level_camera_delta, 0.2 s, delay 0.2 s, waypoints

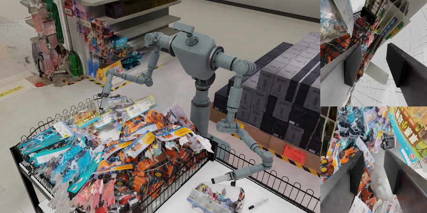R -431 1186 1722, -17 57 -81, -38 72 59, 33. L 295 1175 1017, -96 10 -26, 7 -79 -60, 40. Camera 1458, 0 56 83, 100 0 0

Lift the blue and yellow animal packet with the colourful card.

R490538541491480502501 L500500500500500500500
